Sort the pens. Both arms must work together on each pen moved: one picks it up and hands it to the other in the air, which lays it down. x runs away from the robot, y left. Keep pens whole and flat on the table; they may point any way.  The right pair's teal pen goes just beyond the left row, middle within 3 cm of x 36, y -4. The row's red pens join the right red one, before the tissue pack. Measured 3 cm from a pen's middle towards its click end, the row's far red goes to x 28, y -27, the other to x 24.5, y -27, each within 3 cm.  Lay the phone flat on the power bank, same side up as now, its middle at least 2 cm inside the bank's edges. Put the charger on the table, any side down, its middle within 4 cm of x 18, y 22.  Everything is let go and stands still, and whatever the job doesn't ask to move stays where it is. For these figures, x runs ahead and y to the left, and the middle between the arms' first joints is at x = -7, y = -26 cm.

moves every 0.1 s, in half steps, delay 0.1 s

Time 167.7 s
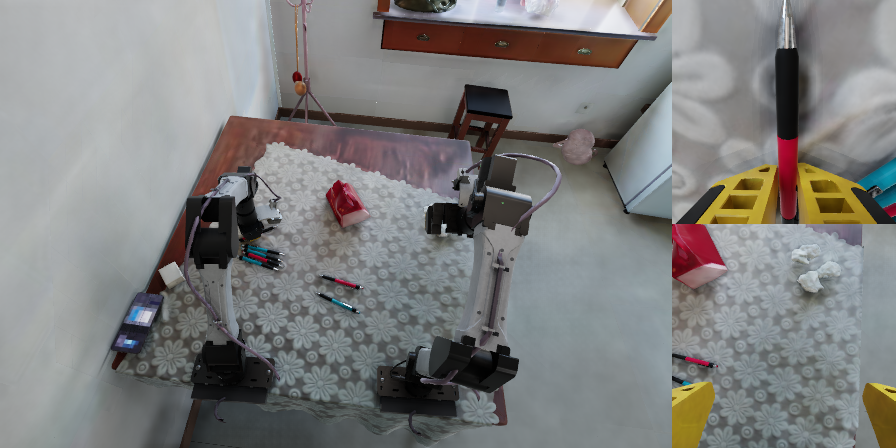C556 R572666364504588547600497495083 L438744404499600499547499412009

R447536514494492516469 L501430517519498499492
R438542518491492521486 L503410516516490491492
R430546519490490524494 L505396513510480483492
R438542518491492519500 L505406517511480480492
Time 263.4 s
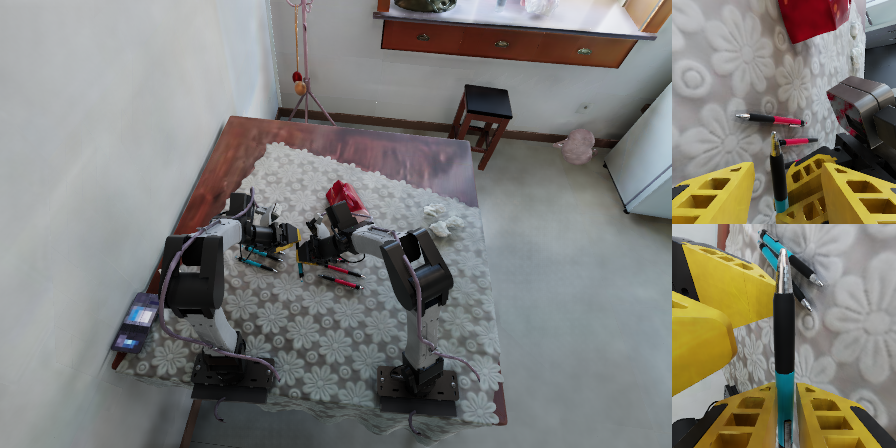C556 R478726372421561496559577524009 L478724383577559524562422494041

L513528499492498501500
L513526499492498501500
L510526498492498501500
L506522498491498499500
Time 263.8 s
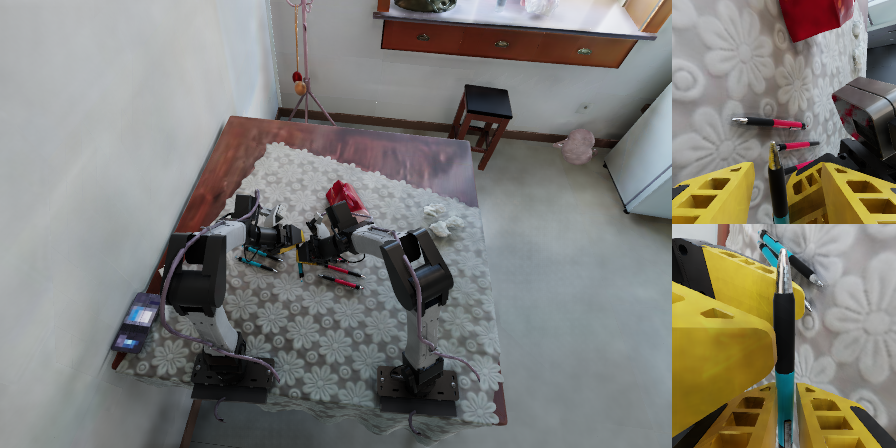C556 R478726372421561496559577524009 L480725383577559524562422494041

L501520497491498499500
L499516498494500500500
L499516498494500500500
L500514500
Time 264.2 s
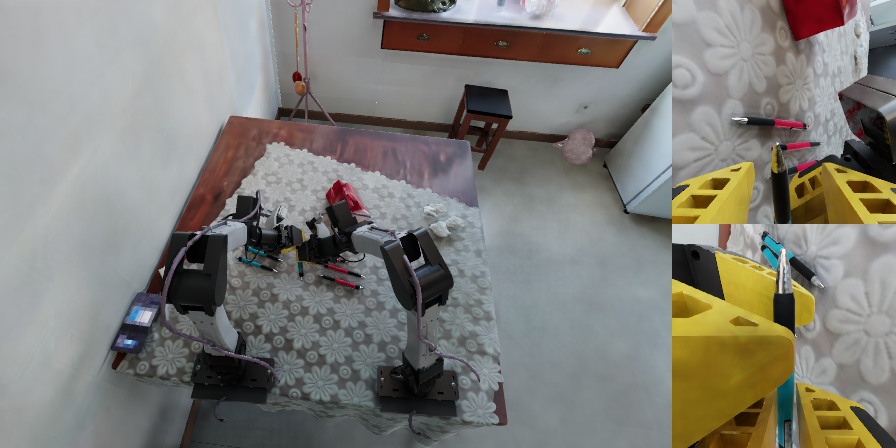C556 R478726373421561496559577524009 L481726383577560523562422496041

L500514500
L500514500
L500512500
L500512500
L500512500
L500512500
L500512500
L500510500
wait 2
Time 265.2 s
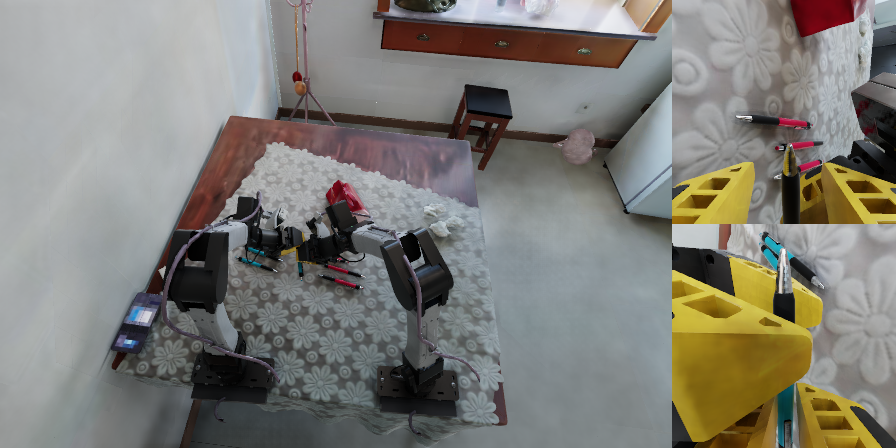C556 R478726373421561496559577524009 L481728383577560522562422497041

hold
hold
L501498502500500500460
L501498502500500500460
L501498502500500500485
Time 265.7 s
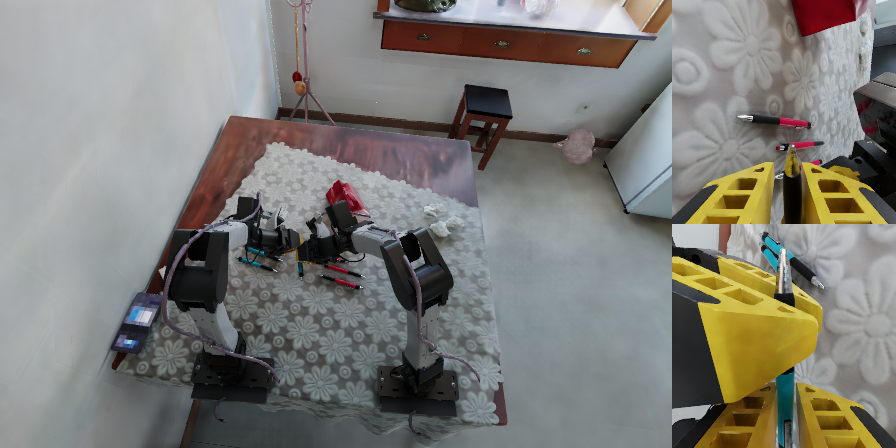C556 R478726373421561496559577524009 L481728383577560521562421498013

L497502503502500504491
L497502503502500504491
L497502503502500504491
L497500503
L497500503
L497502503
L497500503
L497500503
L497500503
L497502503
L497502503
L497502503
L497502503
L497500503
L497500503
L497500503
L497500503
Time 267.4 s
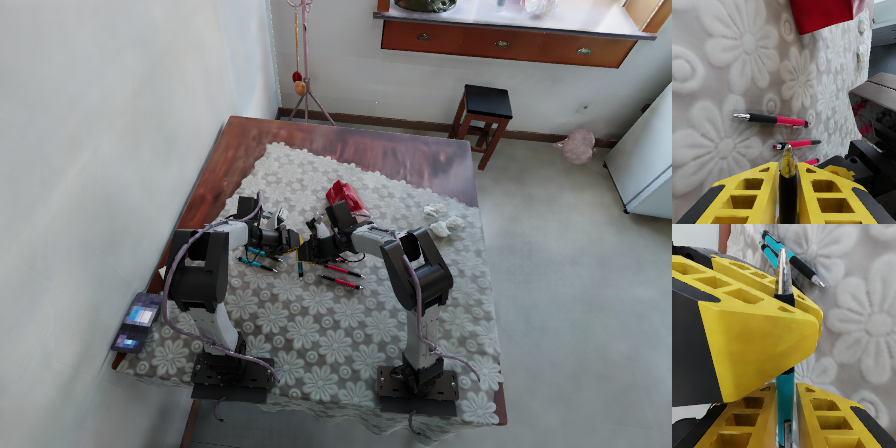C556 R478726372421561496559577524009 L481728383577560521561421498010

L497500503
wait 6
R500500500501500497527
R500500500501500497527
R500500500500500500519
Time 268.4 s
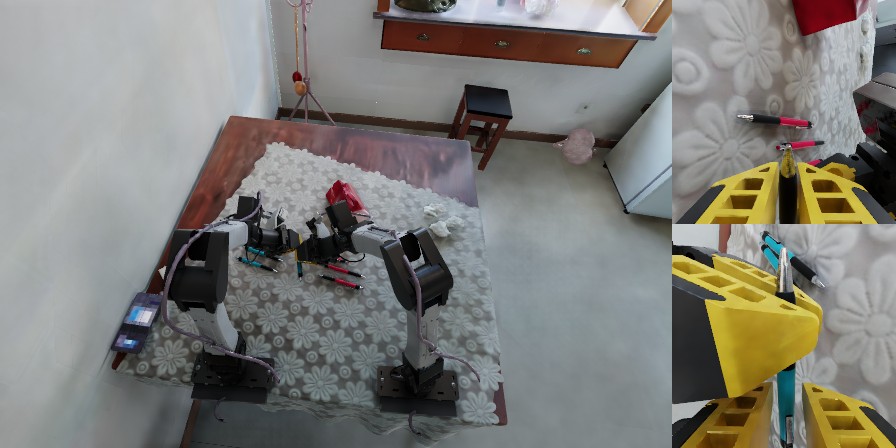C556 R478726373421561496559577524026 L480729383576562522564423497010

R500502496 L506494500497498493492
R500502496 L508492499497498493492
R498502494 L506492498497498493492
R523488493500500496500 L487486501491492495492
R549472492501500493500 L468478502487486499491
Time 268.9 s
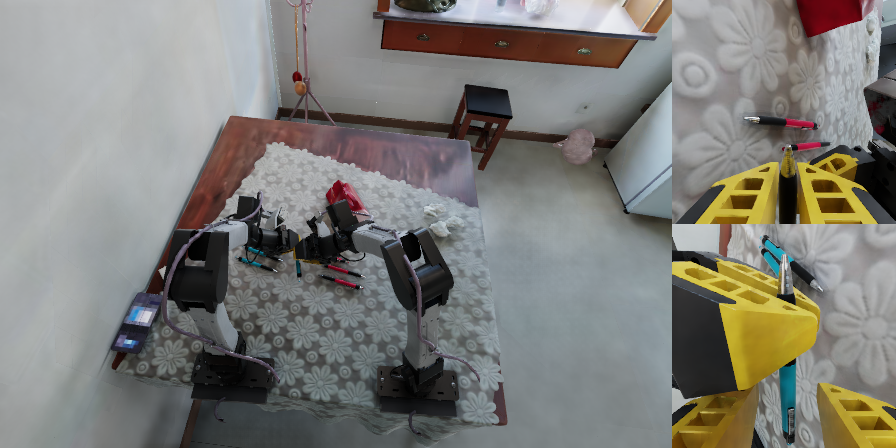C556 R479726373421562496559577524036 L480729383575563522565424496010

R567456494504500494500 L455470506486480502492
R572454496511498489500 L457470521490476507492
R572462491512498482500 L465472526492474508492
R572470491515496479500 L470474528491472508492
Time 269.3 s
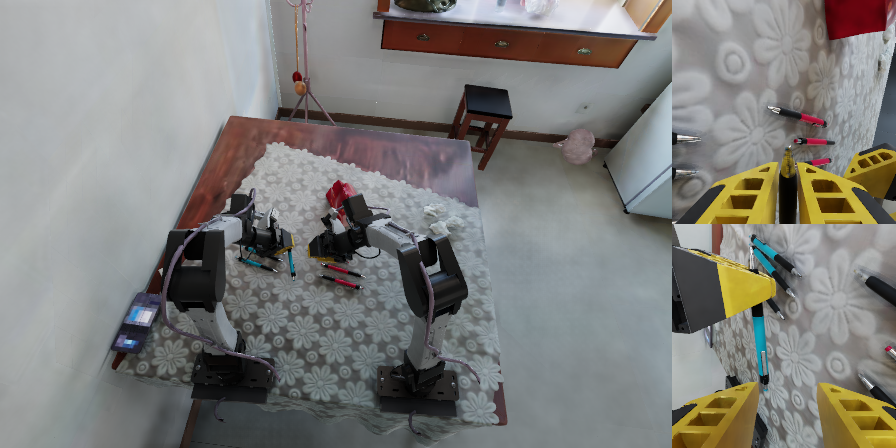C556 R491720372425566497564574520036 L474729383570568521568427509010

R576476494517498473500 L470478526486468508492
R580478494518498471500 L468480527484466509492
R579482493517498469500 L470482528484464509492
R582482494517498469500 L469486528485464511492
